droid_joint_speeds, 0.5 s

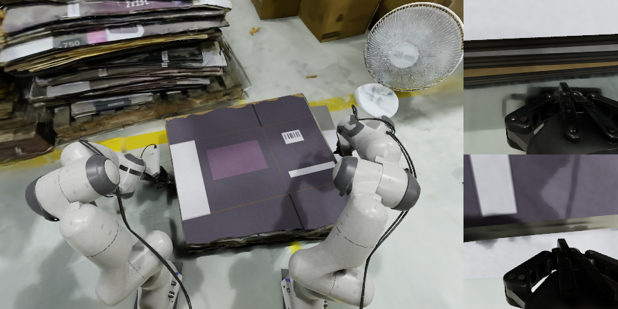R joints -18 32 -6 -103 27 135 34, 633 -526 90, 17 23 -96, 96 18 21, 1. L joints 49 21 -30 -140 -48 140 -42, 440 332 36, 10 -63 -77, -98 -21 5, 0. Camera -96 4 1191, 53 2 -85, 5 -100 1

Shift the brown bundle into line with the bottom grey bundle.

[0.00, 0.00, 0.00, 0.00, 0.00, 0.01, 0.00, 1.00, 0.04, 0.05, -0.02, 0.01, -0.05, -0.01, 0.08, 1.00]
